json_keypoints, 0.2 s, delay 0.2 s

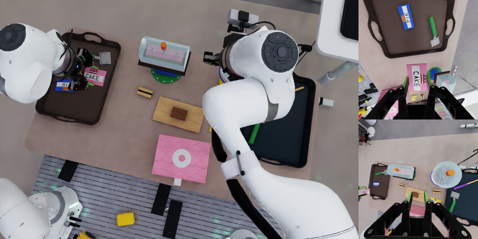R 587 -113 350, 33 25 -91, 15 -97 -21, 40. L 498 307 231, 19 -13 -97, 98 -2 19, 54. Camera 232 -73 1048, 21 5 -98, 22 -98 0
{"right": {"points": [547.9, -142.7, 459.2, 582.4, -84.2, 355.9, 591.5, -142.0, 343.5]}, "left": {"points": [475.8, 322.6, 347.4, 534.6, 305.7, 237.7, 461.7, 307.5, 223.5]}}

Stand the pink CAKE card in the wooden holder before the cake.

{"right": {"points": [544.2, -120.3, 443.6, 554.6, -48.7, 344.0, 571.4, -97.8, 325.7]}, "left": {"points": [451.8, 283.8, 353.6, 502.5, 258.5, 246.4, 469.7, 259.2, 236.2]}}
